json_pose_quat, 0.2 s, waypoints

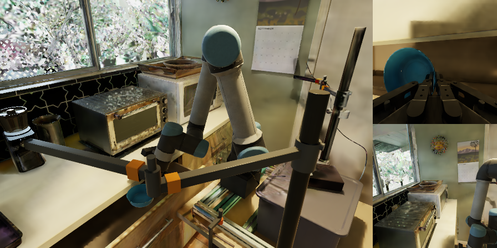R 211 384 -8, 18 31 -93, 11 -95 -29, 4. Camera -422 823 642, 63 -65 -42, -72 -69 0
{"arm": {"position": [0.211, 0.384, -0.008], "rotation": [0.154, -0.982, -0.042, -0.101], "gripper": 0.004}}

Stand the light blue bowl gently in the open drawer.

{"arm": {"position": [0.212, 0.385, -0.025], "rotation": [0.155, -0.982, -0.041, -0.100], "gripper": 0.000}}
